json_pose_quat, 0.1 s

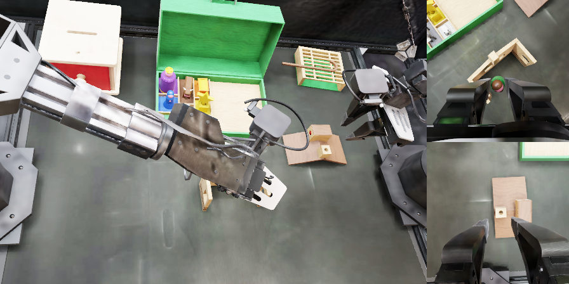R 66 -221 151, 0 34 -94, 100 0 0, 27. L -19 13 124, 36 -29 -88, -62 -79 1, 18. Camera -260 191 700, 46 -21 -86, -10 -98 19
{"right": {"position": [0.066, -0.221, 0.151], "rotation": [0.122, -0.695, -0.698, -0.122], "gripper": 0.027}, "left": {"position": [-0.019, 0.013, 0.124], "rotation": [0.083, 0.918, -0.315, 0.225], "gripper": 0.018}}

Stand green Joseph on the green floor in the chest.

{"left": {"position": [-0.009, 0.034, 0.146], "rotation": [0.084, 0.921, -0.304, 0.228], "gripper": 0.004}}
